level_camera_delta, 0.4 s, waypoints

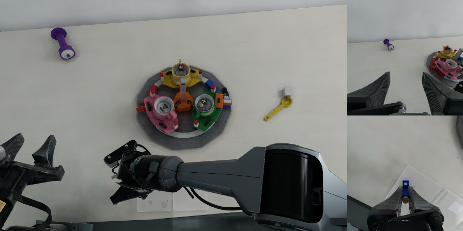R -99 669 122, -6 100 7, 83 1 56, 11. L -293 457 167, 5 41 91, 100 2 -6, 62. Camera 695, -4 90 43, 100 4 0

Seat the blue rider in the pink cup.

R501457513499500501489 L500500500500500500499
